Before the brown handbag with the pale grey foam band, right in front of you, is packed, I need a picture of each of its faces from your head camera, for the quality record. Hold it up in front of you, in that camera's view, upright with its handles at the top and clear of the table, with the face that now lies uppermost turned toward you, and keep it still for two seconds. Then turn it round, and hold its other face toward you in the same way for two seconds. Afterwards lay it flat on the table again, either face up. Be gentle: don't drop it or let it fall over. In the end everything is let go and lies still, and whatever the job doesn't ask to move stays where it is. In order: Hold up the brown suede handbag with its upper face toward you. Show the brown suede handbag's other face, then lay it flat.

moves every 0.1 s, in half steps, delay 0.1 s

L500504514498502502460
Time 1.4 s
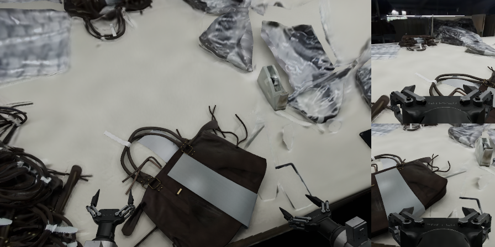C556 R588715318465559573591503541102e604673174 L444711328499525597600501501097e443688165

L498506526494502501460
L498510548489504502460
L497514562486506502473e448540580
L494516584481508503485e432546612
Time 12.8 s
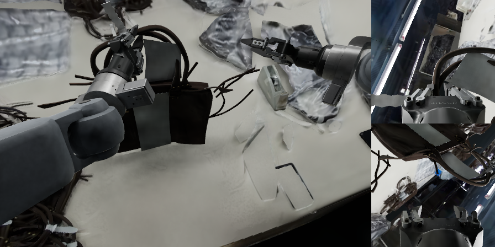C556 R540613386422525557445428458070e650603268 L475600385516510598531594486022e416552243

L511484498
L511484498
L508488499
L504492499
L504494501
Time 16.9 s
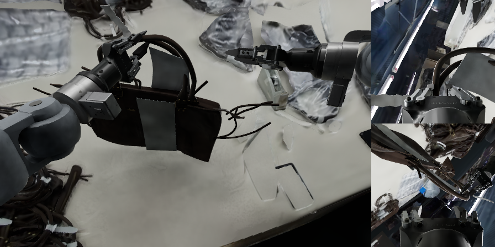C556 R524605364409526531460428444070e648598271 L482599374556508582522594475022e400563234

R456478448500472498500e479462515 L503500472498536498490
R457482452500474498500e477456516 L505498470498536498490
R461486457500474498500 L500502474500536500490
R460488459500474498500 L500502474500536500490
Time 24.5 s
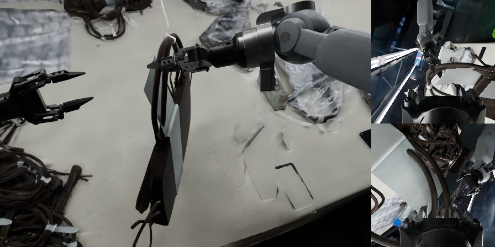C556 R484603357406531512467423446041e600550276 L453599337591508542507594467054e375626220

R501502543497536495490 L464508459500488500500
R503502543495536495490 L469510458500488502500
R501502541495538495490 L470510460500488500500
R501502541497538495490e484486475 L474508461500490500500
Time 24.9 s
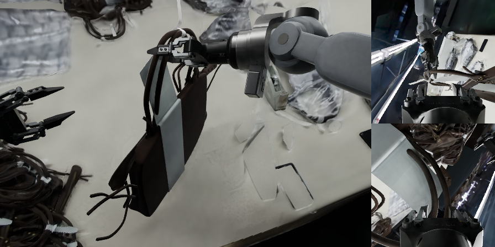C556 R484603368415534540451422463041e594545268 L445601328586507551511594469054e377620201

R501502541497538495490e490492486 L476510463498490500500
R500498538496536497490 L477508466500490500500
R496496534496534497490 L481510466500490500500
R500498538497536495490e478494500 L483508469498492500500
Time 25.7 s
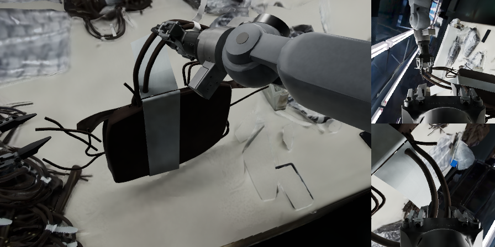C556 R486603385450543576437423502041e583542267 L437603316579508561514594470054e385616180

R500496536499532496490e481512541 L491504482500496500500
R497496532498528500490 L494502487
R493494529498526498490 L496500489e504528490
R497496528498524498490e472514536 L497500491500498500500e500536498
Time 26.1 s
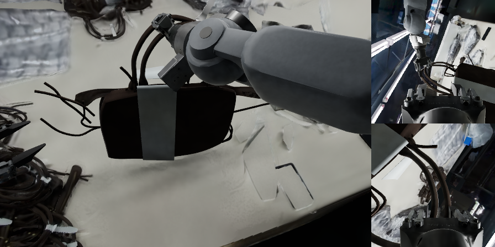C556 R486603391468545583438424518041e576543272 L435604314577508563515594470054e387618177

R500494526498524498490e483518542 L499498494
R498496522498520500490 L501500496
R497492520500516498490 L498500498
R499494518500514498490 Le497524504
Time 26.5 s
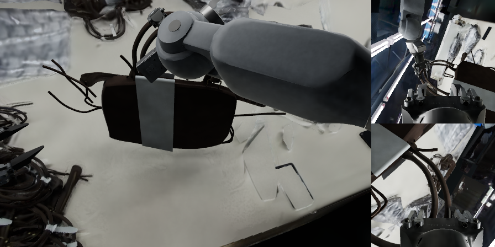C556 R486603395480547586440425528041e571545277 L435604313577508563515594470054e386622177

R501496516500512498490e487514526 Le497530506
R502496514500510498490e499516528
R500496512500506500490
R499494508
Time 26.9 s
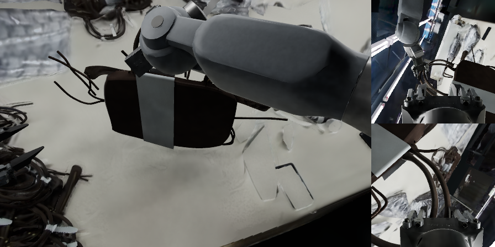C556 R486603397486548586442425532041e568546279 L435604313577508563515594470054e386625178

R501496504 Le500518502
R503496505 Le500516502
R501496504
R501498504
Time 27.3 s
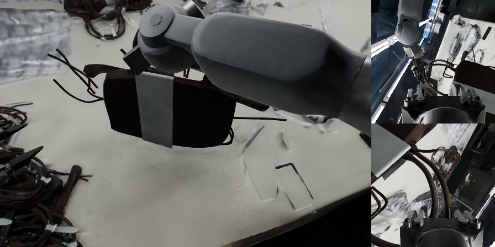C556 R487602397486548587442425532041e568547280 L435603313577508563515594470054e386625178

hold
hold
hold
hold
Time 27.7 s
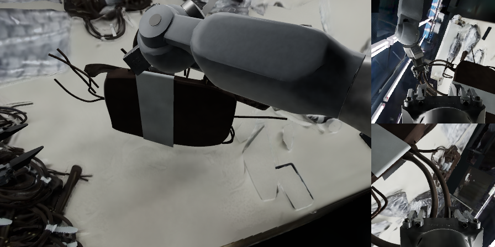C556 R487602397486548587441425532041e568547280 L435603313577508563515594470054e386626178

hold
hold
hold
hold
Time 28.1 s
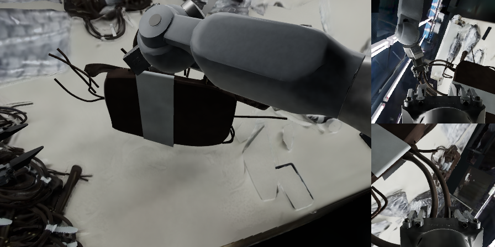C556 R487602397486548587441425532041e568547280 L435603313577508563515594470054e386626178

hold
hold
hold
hold
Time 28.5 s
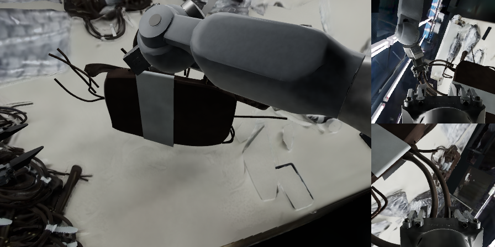C556 R487602397486548587441425532041e568547280 L435603313577508563515594470054e386626178

hold
hold
hold
hold
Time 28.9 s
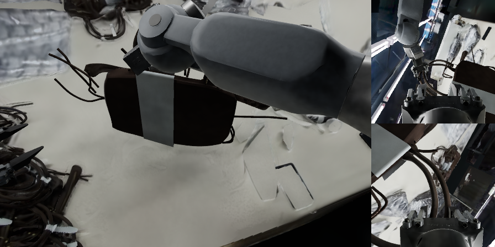C556 R487602397486548587441425532041e568547280 L435604313577508563515594470054e386626178

hold
hold
hold
hold
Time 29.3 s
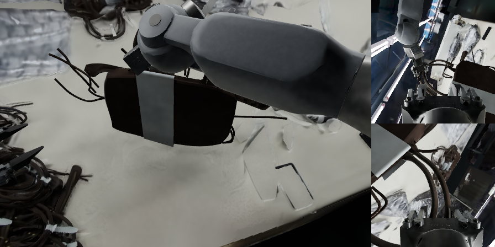C556 R487602397486548587441425532041e568547280 L435603313577508563515594470054e386626178

hold
hold
hold
hold
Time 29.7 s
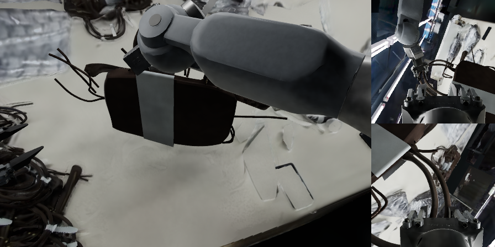C556 R487602397486548587441425532041e568547280 L435604313577508563515594470054e386626178

hold
hold
R495500503502498500490
R490498509502494502490
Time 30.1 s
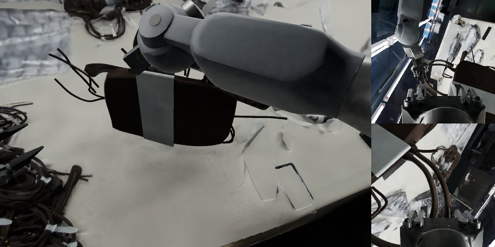C556 R486602398485547587441425530041e569547281 L435604313577508563515594470054e386626178

R485500514504488503490
R481502519506484503490
R474504524508480503490e537526543
R469510525508476503490e542534552
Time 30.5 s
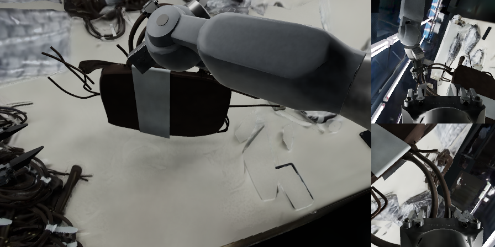C556 R482601403474541587439423518041e572550286 L435604313577508563515594470054e386626178

R463514528509470506490
R456514529511466504490
R462518534511466504490
R465520539511466506490e537556559
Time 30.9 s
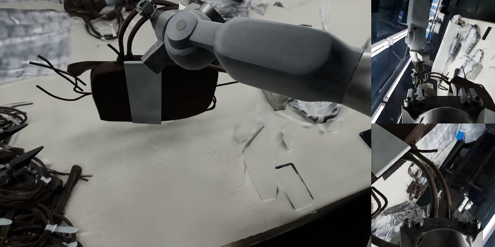C556 R472604409451532581439421495041e579559296 L435604313577508563515594470054e386626178

R467518537511466506490e538564561
R468518535511468508490
R469516529511468508490
R473518526511470506490
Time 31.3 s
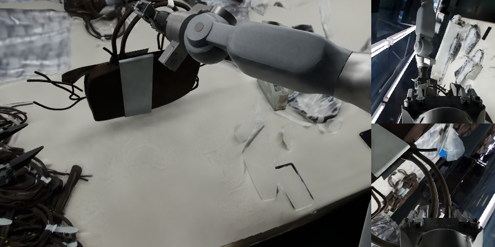C556 R465607415431522569446420473041e583569305 L435604313577508563515594470054e386626178

R483518528509476506490
R485516526507478505490e504554535
R486512520507480505490e504552533
R489508518505484507490
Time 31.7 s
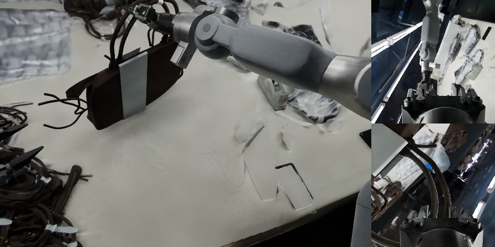C556 R462612420422517560452422460041e582577311 L435604313577508563515594470054e386626178

R486504512505486505490
R486502508503488505490
R491502505502492502490
R493502505502494502490e502526513
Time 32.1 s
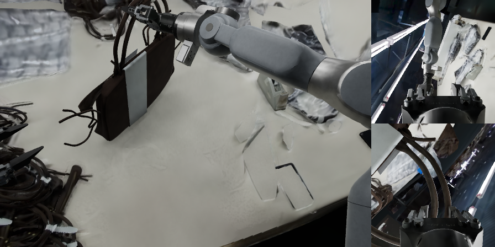C556 R460613422417514553457422454041e581583315 L435604313577508563515594470054e386626178

R494498501e505520509
R498494500
R496490497
R497490495
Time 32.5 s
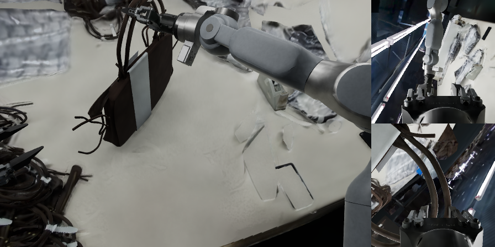C556 R460614422416514552458423453041e581586316 L435604313577508563515594470054e386626178

R497490495
R497494495
R498496498
hold
